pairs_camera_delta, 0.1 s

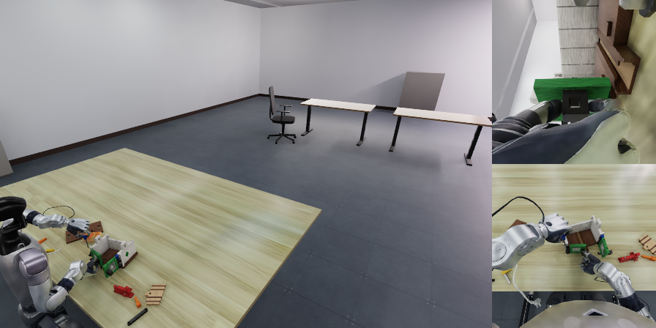R -798 521 1410, 3 -39 92, -3 92 39, 24, tips -5 78 133, -2 115 132, -12 81 87, -26 81 86, -39 85 77. L -857 387 1412, 10 90 42, 96 -19 18, 15, tips 4 82 131, 2 112 132, 12 82 88, 27 82 88, 40 85 79. Camera 1109, 0 -91 -41

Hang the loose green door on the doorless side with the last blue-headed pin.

R: position x=+0 y=+0 z=+0 rotation rx=+0.0 ry=+0.1 rz=-0.1 grip=-24 thumb thumb_x=+0 thumb_y=+0 thumb_z=+0 index index_x=+0 index_y=+0 index_z=+0 middle middle_x=+0 middle_y=+0 middle_z=+0 ring ring_x=+0 ring_y=+0 ring_z=+0 | L: position x=+7 y=+8 z=+5 rotation rx=+0.9 ry=+0.3 rz=-0.5 grip=-15 thumb thumb_x=+0 thumb_y=-1 thumb_z=+0 index index_x=+0 index_y=+0 index_z=+0 ring ring_x=+0 ring_y=+0 ring_z=+0 little little_x=+0 little_y=+0 little_z=+0
